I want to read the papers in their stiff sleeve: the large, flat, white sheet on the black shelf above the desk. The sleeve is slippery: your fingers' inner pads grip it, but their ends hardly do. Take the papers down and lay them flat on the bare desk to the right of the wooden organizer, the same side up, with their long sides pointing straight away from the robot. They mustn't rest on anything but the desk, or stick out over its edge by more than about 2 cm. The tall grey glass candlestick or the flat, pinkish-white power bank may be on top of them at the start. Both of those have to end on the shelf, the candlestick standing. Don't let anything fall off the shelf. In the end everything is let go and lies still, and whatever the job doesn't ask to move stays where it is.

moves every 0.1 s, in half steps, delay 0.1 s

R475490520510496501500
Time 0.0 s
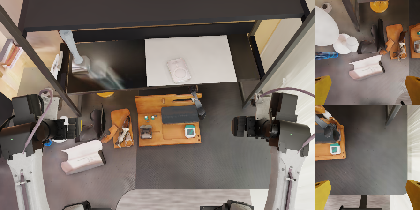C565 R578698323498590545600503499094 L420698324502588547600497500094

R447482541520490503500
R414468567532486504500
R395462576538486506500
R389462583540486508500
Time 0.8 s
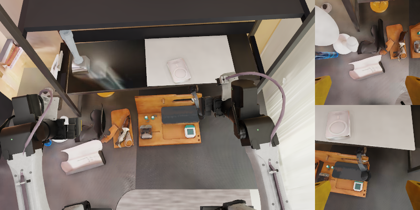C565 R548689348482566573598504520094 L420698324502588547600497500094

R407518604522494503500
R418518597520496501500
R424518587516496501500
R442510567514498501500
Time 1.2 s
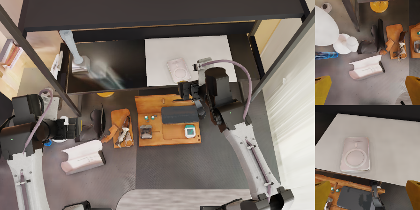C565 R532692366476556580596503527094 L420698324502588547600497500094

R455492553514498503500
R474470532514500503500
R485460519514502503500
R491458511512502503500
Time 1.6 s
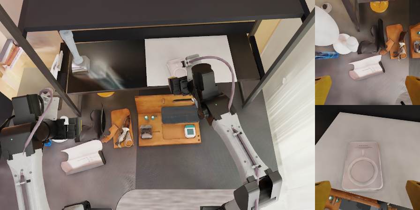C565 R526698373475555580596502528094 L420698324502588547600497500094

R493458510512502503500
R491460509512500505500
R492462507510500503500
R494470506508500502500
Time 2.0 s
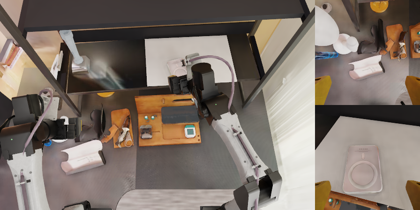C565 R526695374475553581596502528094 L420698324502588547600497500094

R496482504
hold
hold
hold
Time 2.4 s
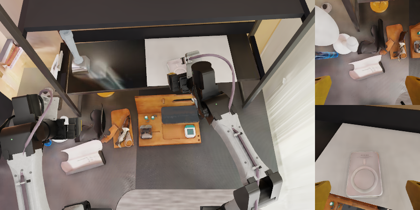C565 R525692374475550583596502528094 L420698324502588547600497500094

R491514513
R484528527
R477552541498498500500
R475568547
R482566533
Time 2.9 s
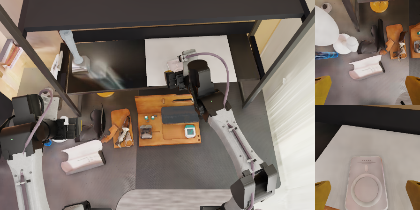C565 R522698381474548584596502528094 L420698324502588547600497500094

R489560517
R496554504
R500568498492498498500
R500570494488498497500
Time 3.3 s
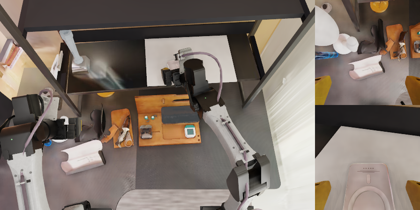C565 R520701385474545585596502529094 L420698324502588547600497500094

R502560492488498495500
R502546492490498497460
R502538492492498498460
R503540490492498498460
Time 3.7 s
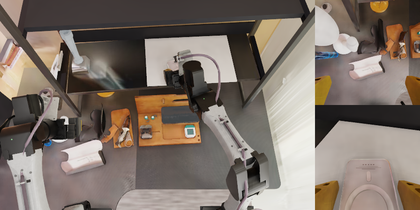C565 R520704385474546585596502529069 L420698324502588547600497500094

R503540490490498497460
R503540488490498497460
R503538488488498495460
R505518490488498495490
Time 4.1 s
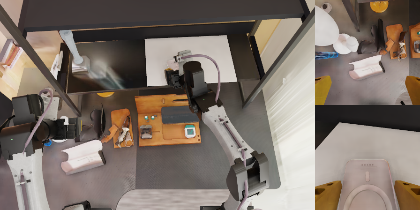C565 R520704385474545585596502528065 L420698324502588547600497500094

R502494492490498495490
R502472494492498498490
R500454498
R498458504
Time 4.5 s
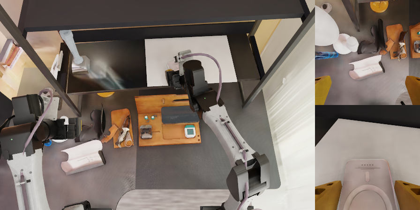C565 R520703383475550583596502528065 L420698324502588547600497500094

R495462510
R495464512508498502490
R495464512508498502490
R495464512508498502490
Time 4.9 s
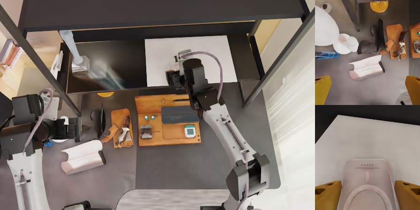C565 R521703383475553581596502528065 L420698324502588547600497500094

R495464512508498502490
R497466510508498502490
R500466506508498502490
R500468504508500502490
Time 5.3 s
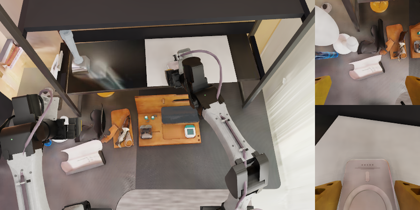C565 R520703384475553581596502529065 L420698324502588547600497500094

R500474502508500502490
R500484500
R502488500
R502490498
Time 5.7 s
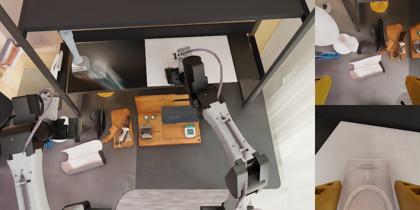C565 R520700384474551582596502530065 L420698324502588547600497500094

R502492498
R502492496
R502494496
R502494496
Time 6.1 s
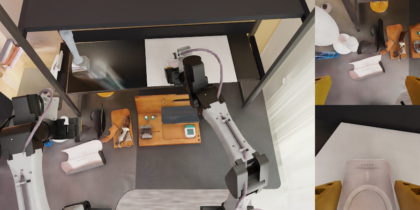C565 R519700384474550582596502530065 L420698324502588547600497500094

R502494496
R502496496
R502496496
R502496496
R502498496
hold
R500504498
R500508500
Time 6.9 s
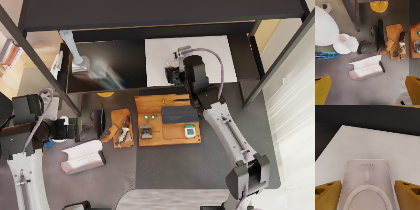C565 R520698384473549583596502530065 L420698324502588547600497500094

R500510500
R500508500
R466510500496496500490
R430508502498490500490
R381506505498484500490
R345504512500480500490
R335512516498480500490
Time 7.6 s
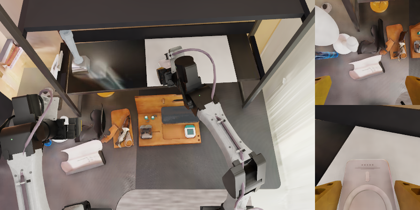C565 R508697383467549581593502537065 L420698324502588547600497500094

R339520518496482500490
R350524521498486500490
R356526521500488500490
R401538518500492500490
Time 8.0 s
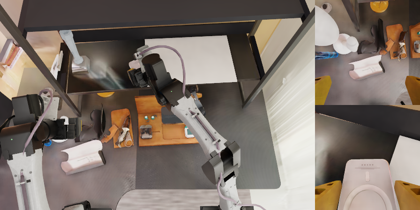C565 R481698384457550575587502549065 L420698324502588547600497500094

R441548518
R477554519
R487558519
R495566514494506496490
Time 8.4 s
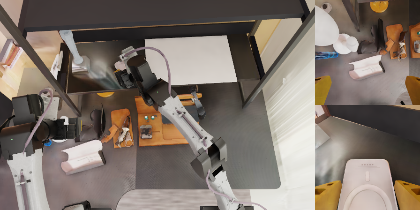C565 R470701385452547574585502553065 L420698324502588547600497500094

R501558510492506494490
R501536510494506498490
R501532510494506498490
R501532510494504498490
